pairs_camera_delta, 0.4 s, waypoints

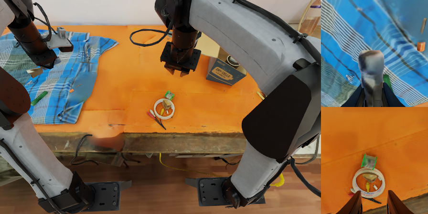R 57 -116 493, 1 32 95, 94 31 -12, 27. L -414 -160 548, -27 32 91, 63 77 -8, 18. Camera 567, 2 -41 -91

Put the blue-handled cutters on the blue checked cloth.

R: position x=-56 y=+51 z=+15 rotation rx=-4.9 ry=-0.2 rz=+2.6 | L: position x=-61 y=+2 z=+42 rotation rx=-0.3 ry=-4.7 rz=-7.9 grip=-18
